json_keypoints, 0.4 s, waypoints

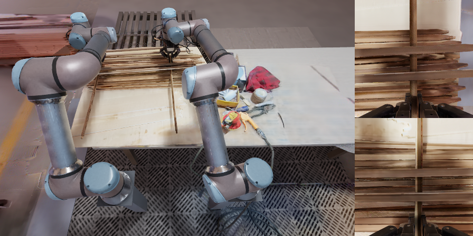R 779 33 104, 0 0 -100, -4 100 0, 11. L 752 494 101, 0 0 -100, -1 100 0, 11. Camera -188 22 944, 52 -2 -85, -3 -100 0
{"right": {"points": [779.1, 33.3, 223.6, 779.7, 17.6, 103.6, 778.6, 48.6, 103.5]}, "left": {"points": [752.5, 493.6, 221.0, 752.0, 509.3, 101.1, 752.4, 478.6, 101.0]}}

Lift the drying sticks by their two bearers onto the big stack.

{"right": {"points": [786.9, 27.0, 217.6, 787.3, 16.6, 97.6, 786.6, 37.0, 97.6]}, "left": {"points": [762.1, 487.3, 217.0, 762.0, 497.6, 97.0, 762.0, 477.6, 97.0]}}
